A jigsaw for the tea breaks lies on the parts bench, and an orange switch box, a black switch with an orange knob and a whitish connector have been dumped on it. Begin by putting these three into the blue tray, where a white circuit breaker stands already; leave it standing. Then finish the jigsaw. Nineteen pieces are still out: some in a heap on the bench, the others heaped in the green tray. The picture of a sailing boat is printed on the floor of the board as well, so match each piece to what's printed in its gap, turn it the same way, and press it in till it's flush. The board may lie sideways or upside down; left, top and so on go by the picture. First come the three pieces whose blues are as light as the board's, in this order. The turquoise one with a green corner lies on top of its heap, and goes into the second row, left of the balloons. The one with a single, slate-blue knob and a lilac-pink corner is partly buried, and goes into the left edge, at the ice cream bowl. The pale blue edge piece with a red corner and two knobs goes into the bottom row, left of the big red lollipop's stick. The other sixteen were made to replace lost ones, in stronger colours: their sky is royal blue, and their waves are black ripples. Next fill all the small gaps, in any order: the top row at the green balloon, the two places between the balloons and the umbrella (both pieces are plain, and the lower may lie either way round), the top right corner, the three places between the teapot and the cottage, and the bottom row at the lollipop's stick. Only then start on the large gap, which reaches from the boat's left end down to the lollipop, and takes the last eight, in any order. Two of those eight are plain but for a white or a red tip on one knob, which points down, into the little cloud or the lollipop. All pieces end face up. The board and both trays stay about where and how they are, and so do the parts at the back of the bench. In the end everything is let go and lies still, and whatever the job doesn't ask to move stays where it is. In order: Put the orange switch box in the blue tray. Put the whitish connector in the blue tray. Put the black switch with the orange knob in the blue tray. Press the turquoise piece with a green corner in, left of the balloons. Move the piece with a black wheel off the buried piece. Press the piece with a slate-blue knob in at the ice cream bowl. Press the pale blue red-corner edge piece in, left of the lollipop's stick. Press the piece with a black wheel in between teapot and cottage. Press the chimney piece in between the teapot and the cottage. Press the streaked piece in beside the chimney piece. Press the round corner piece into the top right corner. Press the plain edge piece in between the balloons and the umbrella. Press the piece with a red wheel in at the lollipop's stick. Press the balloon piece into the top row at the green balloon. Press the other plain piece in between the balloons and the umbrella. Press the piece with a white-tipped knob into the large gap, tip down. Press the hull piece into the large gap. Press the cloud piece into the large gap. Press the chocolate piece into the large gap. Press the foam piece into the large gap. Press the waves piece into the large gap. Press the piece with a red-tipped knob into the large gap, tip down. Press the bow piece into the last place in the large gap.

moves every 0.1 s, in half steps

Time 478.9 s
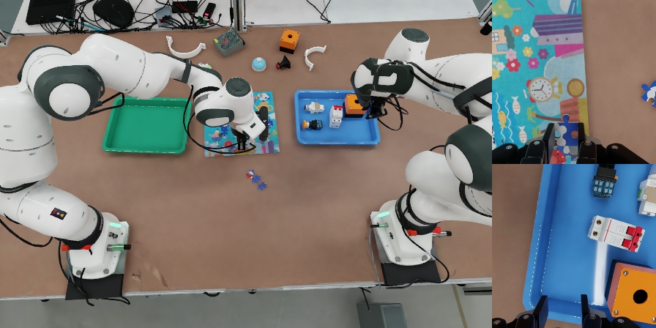C565 R601734407500600500482500598036e599602307 L485759390501600502492502400026e393624356

L474500547496594504490
L473502559496598502490
L471504569496610502490
L469508575496620502490
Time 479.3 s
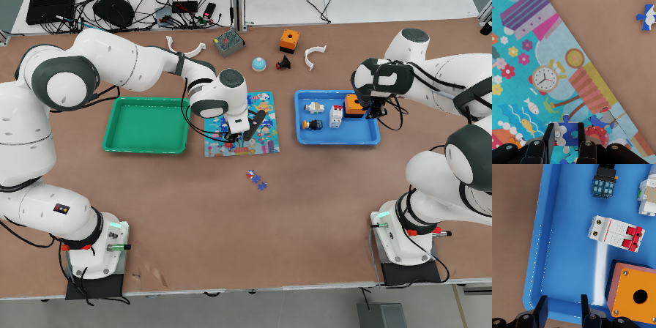C565 R601734407500600500482500598036e599602307 L480760400500600502441502419026e387627362

L467510579496620502490
L473512573496610502490
L477514563494600502490
L484512547494582502490
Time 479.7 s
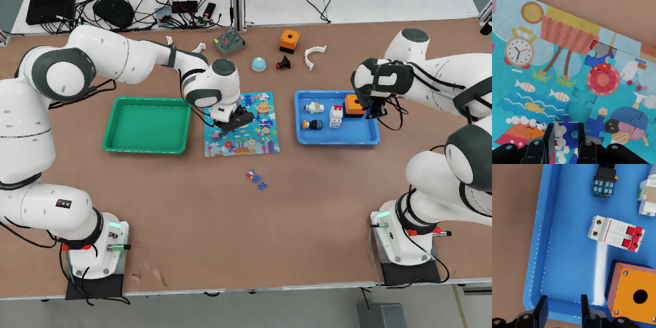C565 R601734407500600500482500598036e599602307 L474763412500600502407501462026e382633369

L490508538496570502490
L495504528496552502490
L495500520496540502490
L498496510496526502490
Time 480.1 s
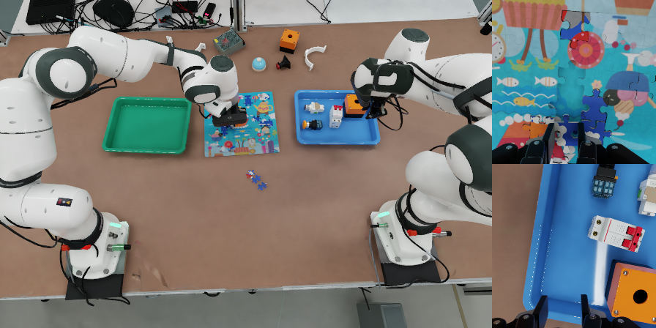C565 R601734407500600500482500598036e599602307 L473766416500600501401501485026e380637372

L498492506496518502490
L498490502496512502490
L498488500496510502490
L498488500496508502490
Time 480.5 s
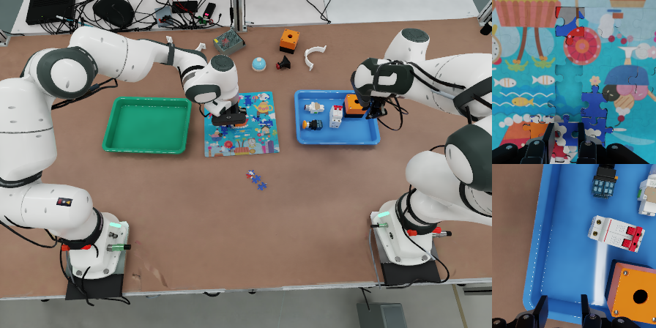C565 R601734407500600500482500598036e599602307 L473766417500600501400500491026e380637372

L498490500496506502490
L498492500
L498496500
hold
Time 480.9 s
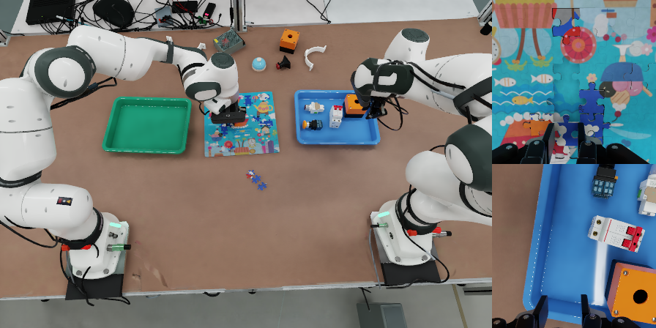C565 R601734407500600500482500598036e599602307 L472765417499600500400499493026e379638373

hold
hold
hold
hold
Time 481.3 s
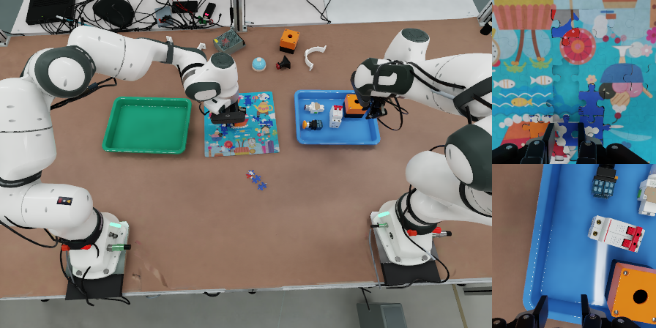C565 R601734407500600500482500598036e599602307 L472765417500600499400500493026e378638373

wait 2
L500502500
L500504500
L500508498
L500512498
L500514498
L500514500
L500512502
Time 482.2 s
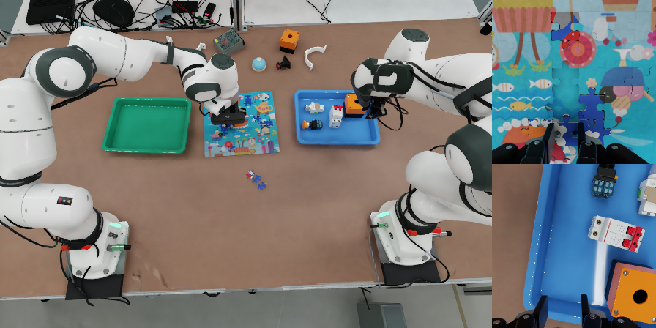C565 R601734407500600500482500598036e599602307 L472766416500600498400499493026e378639374

L500510504
L502508506
L502508506
L502506506
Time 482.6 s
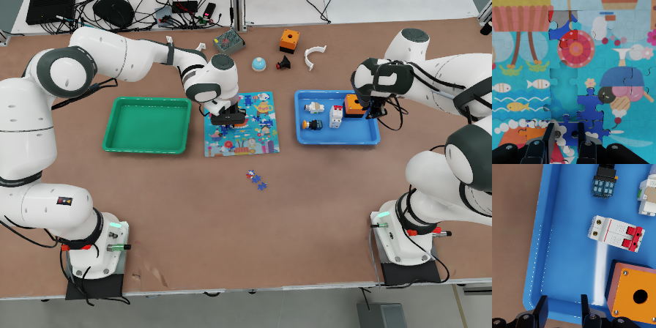C565 R601734407500600500482500598036e599602307 L472767416499600499400499494026e379639374

L504504504
L504502502
hold
hold
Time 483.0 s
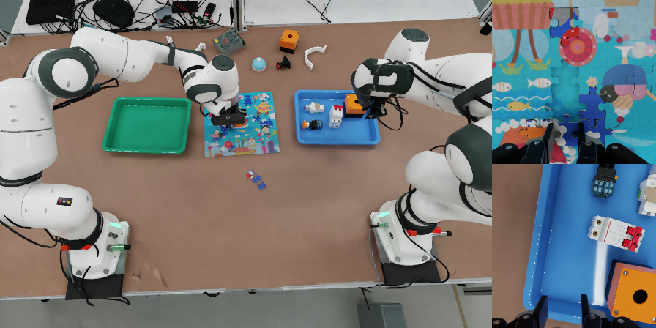C565 R601734407500600500482500598036e599602307 L472768417499600500400499494026e379639374

hold
hold
hold
hold
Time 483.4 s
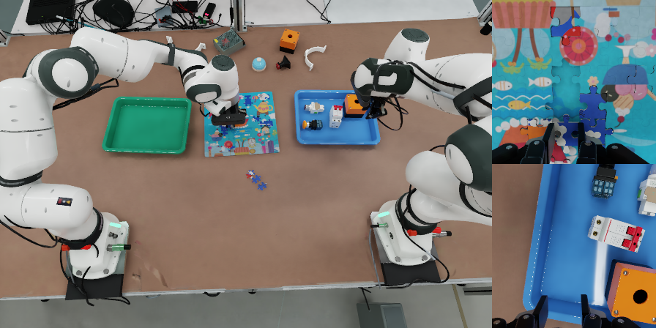C565 R601734407500600500482500598036e599602307 L472768417499600500400499493026e379639374

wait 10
L500500498
L500500496
L500500496
L500500496
L500500496
L500500498
hold
hold
hold
hold
L500500500500500500514
L500500500500500500507
L500500500500500500507
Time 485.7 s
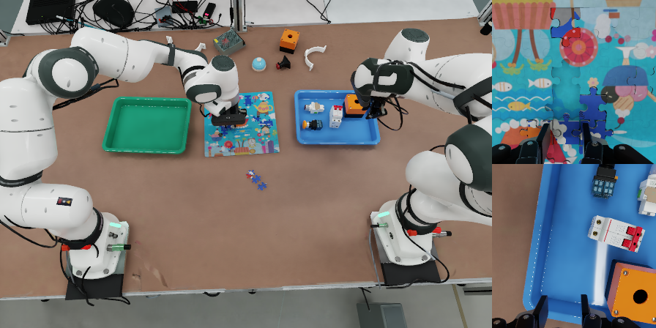C565 R601734407500600500482500598036e599602307 L472768416499600500400499493035e379639374

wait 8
L500496500
L500492500
L498490500
L498486500
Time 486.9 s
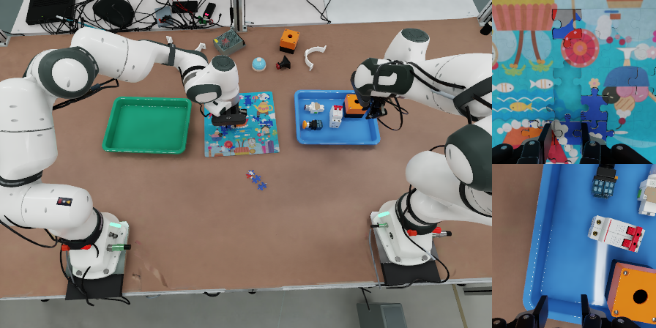C565 R601734407500600500482500598036e599602307 L473767416500600500400500493033e379639374

L496486500
L494486502
L492490502500500500473
L492492504500500500473
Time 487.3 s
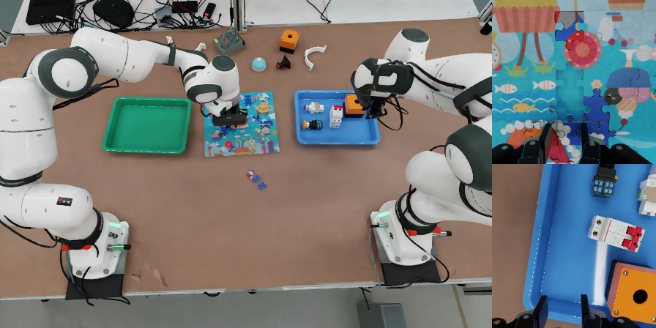C565 R601734407500600500482500598036e599602307 L473767416500600500400500494032e379639373

L492494504500500500474
L492496504500500500491
L492498502
L492502502
L492504502
L492506502
L492508504
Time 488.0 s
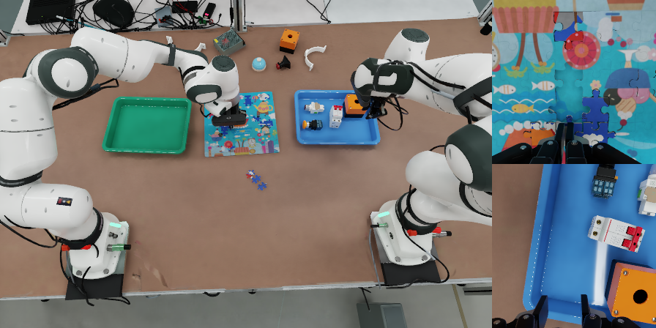C565 R601734407500600500482500598036e599602307 L473767416500600500400500494006e379639374

L494508504
L494506504
L496506504
L496504504
L496504504
L496504504
L496504504
L496504502
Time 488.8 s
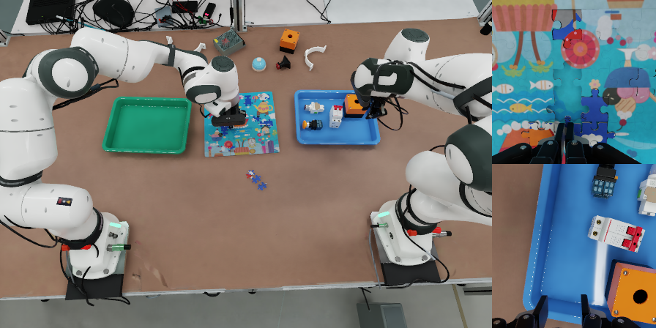C565 R601734407500600500482500598036e599602307 L473768416500600500400500493006e379639374

L496504502
L496504502
L496504502
L496504502
L496504502
L496504502
L496504500
L498496500
L500490500
L500484498
L502476498
L504468490500498502494
L509460480500496502514
L518452463500492502500
L524446445500488502500
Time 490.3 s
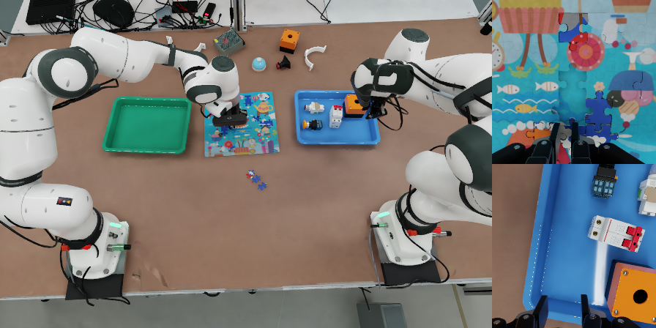C565 R601734407500600500482500598036e599602307 L475767415501600500400501491017e379639373

L531444423500484502491
L534444407500482504486
L543446390502478504530
L549450378502476504540
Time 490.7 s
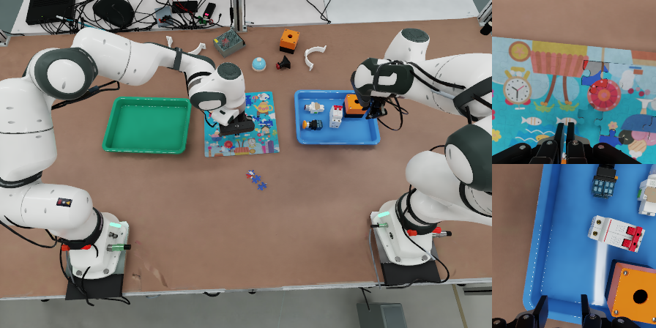C565 R601734407500600500482500598036e599602307 L480764403501600500402501482014e382635370

L554454364500472504540
L556460358500470502528
L558464356500468502515
L558470358500468502500
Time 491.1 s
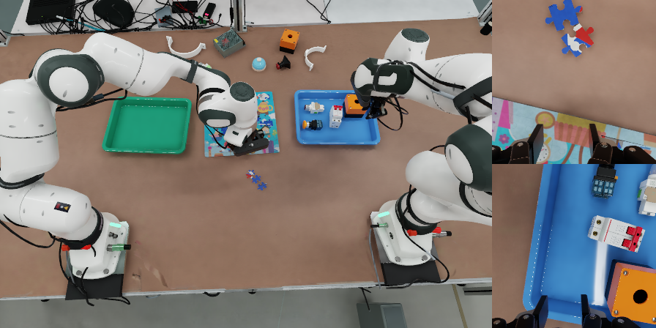C565 R601734407500600500482500598036e599602307 L490762383501600500405501468049e390632365

L554476364500468502500
L554482372500470502500
L547486386500472502500
L545490396500474502500
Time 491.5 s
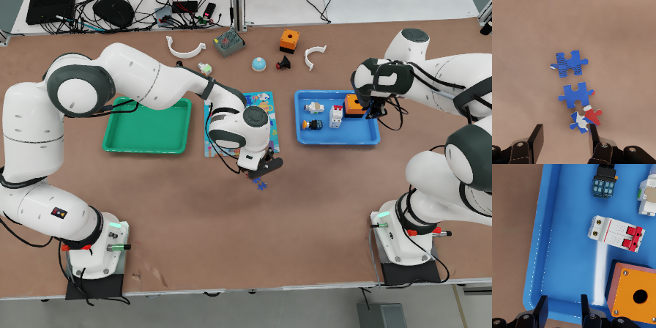C565 R601734407500600500482500598036e599602307 L498764364500600500411500455049e398631360

L538492414500476500500
L535494427498480500500
L528496445498484500500
L524498459498486500500
